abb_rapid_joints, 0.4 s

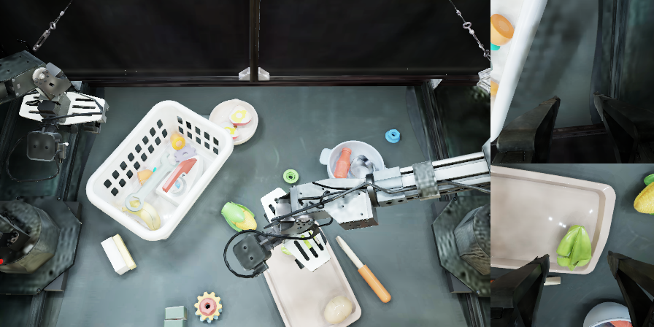R joints 1 14 12 0 63 -30, -7 -74 78, 2 -1 -100, 85 53 1, 61. L joints 57 -22 41 3 68 149, 206 347 137, 6 1 -100, 6 100 1, 35. Camera -222 7 851, 44 1 -90, 1 -100 -1
T_ROB_R: MoveAbsJ [0.7,14.4,12.2,-0.4,63.1,-29.9], vmax, fine, tool0;
T_ROB_R: g_MoveTo 61.1;
T_ROB_L: MoveAbsJ [57.1,-21.8,41.2,2.8,68.0,148.7], vmax, fine, tool0;
T_ROB_L: g_MoveTo 35.1;

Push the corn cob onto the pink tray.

T_ROB_R: MoveAbsJ [-0.1,13.8,6.4,-1.3,66.9,-49.8], vmax, fine, tool0;
T_ROB_R: g_MoveTo 61.3;
T_ROB_L: g_MoveTo 35.9;
